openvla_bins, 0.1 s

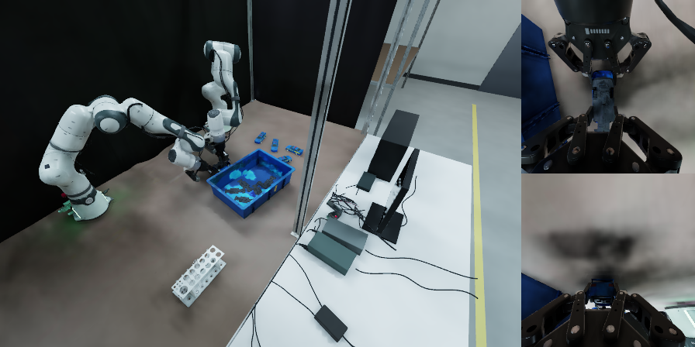R -299 -19 1517, 51 22 83, -66 -51 55, 49. L -254 -82 1521, 3 73 68, -67 -49 55, 44. Camera 1020, 0 -75 -67

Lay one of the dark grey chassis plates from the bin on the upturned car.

128 128 128 128 128 128 26 128 128 128 128 128 128 13
